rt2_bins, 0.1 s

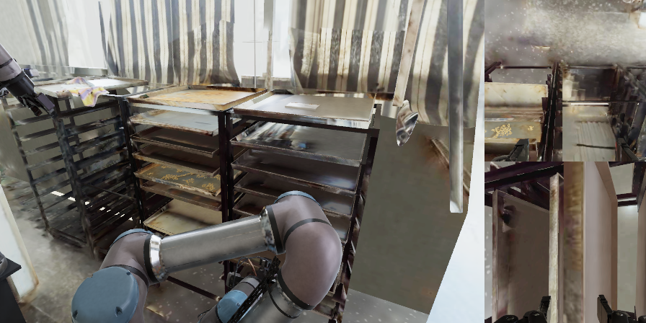R 490 -469 615, 92 -1 -40, 40 0 92, 51. L 372 377 1117, 45 2 -89, 0 100 2, 87. Camera -233 -712 1372, 83 40 -40, 43 -90 -1

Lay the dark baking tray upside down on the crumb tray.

0 133 128 127 128 125 128 111 128 128 128 128 128 128 1
